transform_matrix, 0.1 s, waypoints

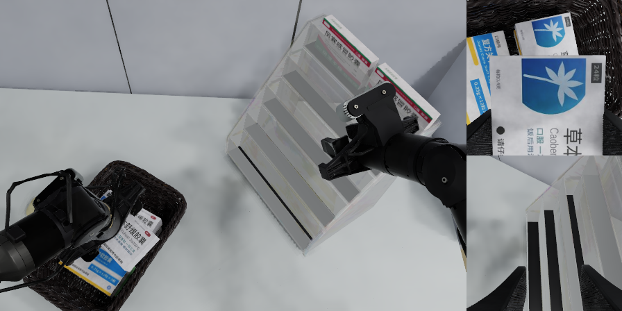R 338 -195 342, 62 34 -71, 51 -86 3, 43. L 249 178 188, 31 3 -95, 71 -67 21, 73. Camera -20 -7 897, 50 -3 -86, 1 -100 4
right matrix: 0.596 0.514 0.617 0.338 0.385 -0.857 0.343 -0.195 0.705 0.033 -0.708 0.342; gripper: 0.043
left matrix: 0.628 0.713 0.312 0.249 0.744 -0.668 0.030 0.178 0.230 0.213 -0.950 0.188; gripper: 0.073

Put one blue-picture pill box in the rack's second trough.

right matrix: 0.651 0.493 0.578 0.320 0.289 -0.864 0.412 -0.178 0.702 -0.101 -0.704 0.334
left matrix: 0.678 0.634 0.371 0.256 0.700 -0.711 -0.064 0.153 0.223 0.304 -0.926 0.204; gripper: 0.069
